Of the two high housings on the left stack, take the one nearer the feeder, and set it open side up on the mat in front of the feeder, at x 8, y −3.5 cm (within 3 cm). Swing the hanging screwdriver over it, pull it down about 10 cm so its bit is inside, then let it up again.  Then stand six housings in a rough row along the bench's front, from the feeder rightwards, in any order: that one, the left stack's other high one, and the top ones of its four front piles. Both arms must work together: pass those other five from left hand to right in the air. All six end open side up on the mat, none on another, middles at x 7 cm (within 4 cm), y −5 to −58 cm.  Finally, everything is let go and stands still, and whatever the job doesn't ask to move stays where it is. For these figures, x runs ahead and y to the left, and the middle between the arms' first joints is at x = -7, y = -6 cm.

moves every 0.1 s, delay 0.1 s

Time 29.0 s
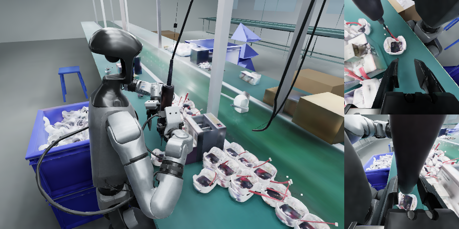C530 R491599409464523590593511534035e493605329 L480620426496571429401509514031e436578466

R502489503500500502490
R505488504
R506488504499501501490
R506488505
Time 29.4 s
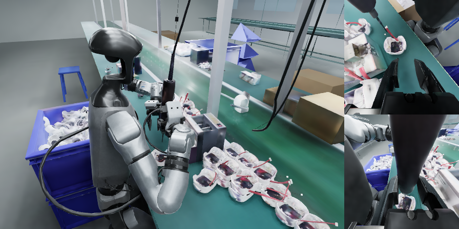C530 R493594410465523591593510534035e497602330 L480620426496571430401509514031e436578466

R507488505500501501490
R508487505
R510491506500502501490e510491503
R512495507501502500490e508493503
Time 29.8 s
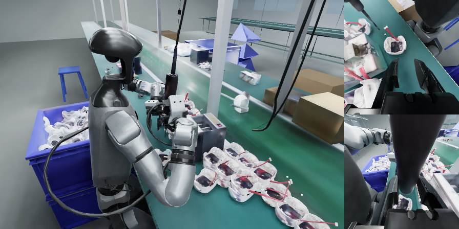C530 R495590412466523591594510533035e502600333 L480620426496571430401509514031e436578466

R514499508501502500490
R515499509502502499490
R516498509502503498490
R516498509502503498490
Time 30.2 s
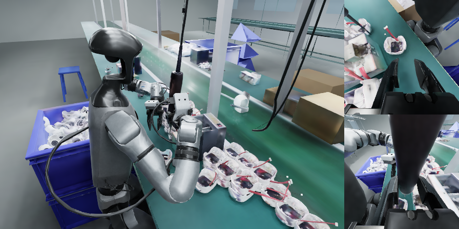C530 R500591415469523592595509530035e504599335 L480620426496571430401509514031e436578466

R516498509502502498490
R512498507
R513498507501502499490 L500502497502499500500e501495500
R513498507501502498490 L500504494503498501500e502495501
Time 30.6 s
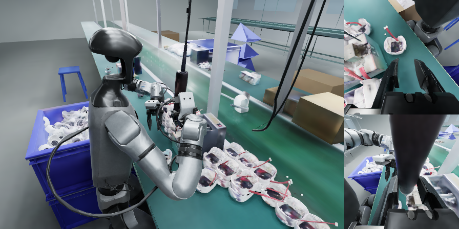C530 R505591417471523593596507528035e505598337 L481619425497571430401509514031e436578466

R515498509502502498490 L499506492503498503500
R516498509502502498490 L498508491503498504500
R516498509502502498490 L499508492504498503500
R514499507501502498490 L498507492504498502500
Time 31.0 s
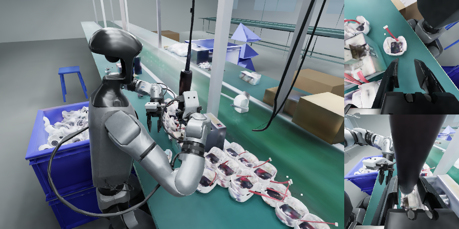C530 R510591420475523594597505525035e507598339 L480621423497574433401506511031e437577466

R511499506501502498490 L499507492504498502500
R508499505 L499507491504498503500
R507498504 L500508491504498503500
R507498504501501499490 L499508492504498503500
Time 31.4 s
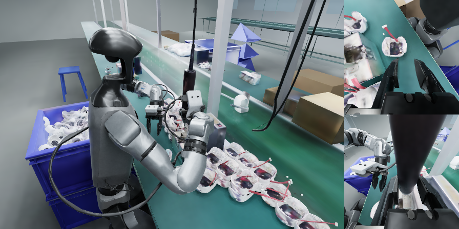C530 R513591422476523594597504524035e508597340 L480623419496577436400503509031e438579466

R506498504 L499507493504498502500
R505498503 L499506493503498502500
R505499503 L499506493503498502500
R505499503501501499490 L499506494503498502500
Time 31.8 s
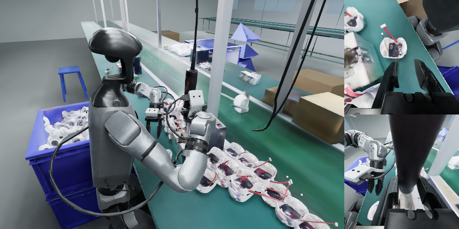C530 R515591423477523595597503523035e508597341 L480625416496579438400500507031e440580466

R504498503 L499505495503499501500
R503498502 L499504497
R502498501 L500503497
R502498501 L500504497502499501500
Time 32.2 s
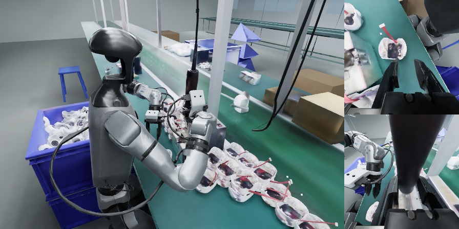C530 R516591423478522595597503522035e508597341 L480625415496580440400499506031e442581466

R501498501 L500504496
R501498501 L499504496502499501500
R500498500 L499504495502499501500
R500498500 L500504495
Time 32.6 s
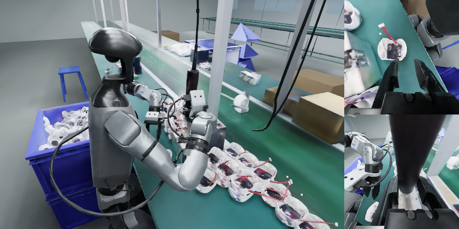C530 R516591423478522595597503522035e508597342 L480626414496581441400497504031e443582466

R500498500 L500504496502499501500
L500505496503499501500
L500504496503500501500
L499504496
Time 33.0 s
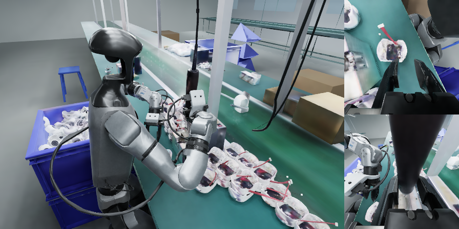C530 R516591423478522595597503522035e508597342 L480627412495582443400496503031e445584466

L499503498
L500502498
L501502499
hold
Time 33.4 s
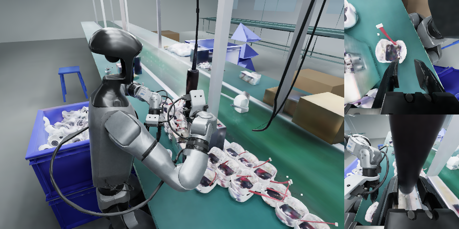C530 R516591423478522595598502522035e508597342 L479628412494582444400495503031e446584466

hold
hold
hold
hold
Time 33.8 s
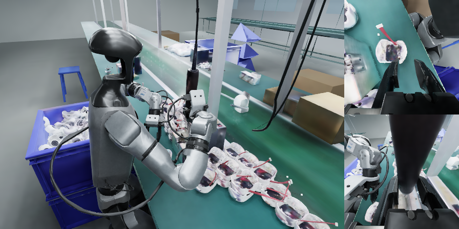C530 R516591423478522595598502522035e508597342 L480628412495583444400496503031e446585466

hold
R500500500500500500534 L499505497498499498500
R500500500500500500534 L498510493495499494500
R500501500500500500524 L499509493495500493500
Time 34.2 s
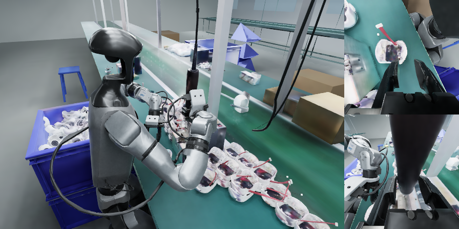C530 R516590423478522595598501522062e508597342 L479630411497581442400498502031e445586465

R500502500499500500505 L500509493495501492500
R500502500 L501510493494501491500
R500502500 L499513493493501490500
R500502500 L501512492495501493500
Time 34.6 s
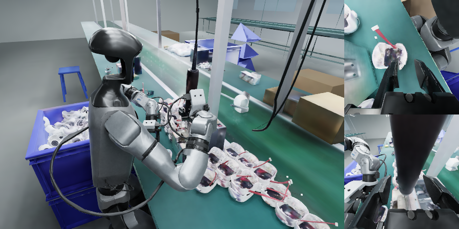C530 R516590423478522595598501522067e509597342 L479634408504576436400507502031e441588465

L501512491498501496500
L501510493
R502500495 L499510495
R503498490 L499510495
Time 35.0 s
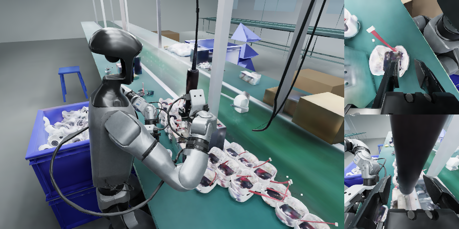C530 R516591423478523595598501522067e508597341 L479637406507575434401511503031e440591464

R504496486 L499507496
R502495485 L498504499
R501495485 L498501500500500501469
R501495485 L498500499500500501469
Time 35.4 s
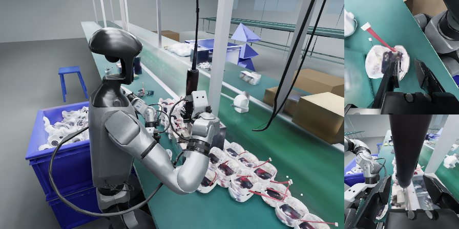C530 R518590418479524595598501521067e508596337 L479639405507575435401511503017e441592463

R501496485 L498500499500500501483
R501497484 L498500499500500500494
R501497485 L499500499500500500494
R501497485 L498500499500500500494
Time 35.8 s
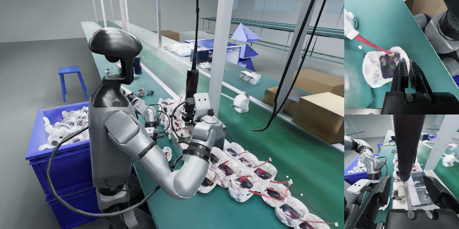C530 R519590412479524595598502521067e506595333 L479639405507575435401511502006e441592463

R501497485500500500500 L499496496499503501494
R501498485 L499493493499505501494
R500500486494500501500 L500491489500509501494
R499503488490501501500 L500492486500511501495
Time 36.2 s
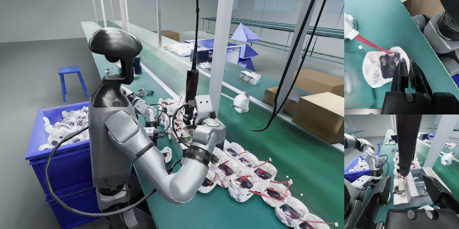C530 R520590407479526594598502521067e505593330 L479638403503576435401511508006e443593463

R498503492491501502500 L499495490500508501495
R497504493491502502500 L499500491500507501495
R498505491489502502500 L500503491500508501495
R498508488486502501500 L502505492500508500495
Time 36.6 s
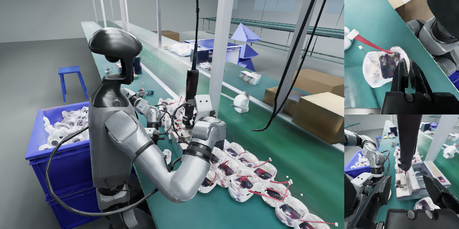C530 R519591404480538590598505519067e506589328 L479637399494575434402509519006e448596462

R498510488486503502500 L502506495501506500495
R497512488485503502500 L502503498500503499495
R496512487485503502500 L502501499
R497512487484503502500 L502500500500500499526
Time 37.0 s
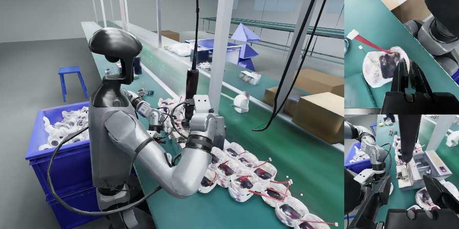C530 R518594400483554583598508515067e507583327 L478638397490575434403508524006e450597461

R497513487484503503500 L503500500500500499526
R497513487484503503500 L503500500500500499519
R497514486484503503500 L503499500
R497513486485503502500 L502493501
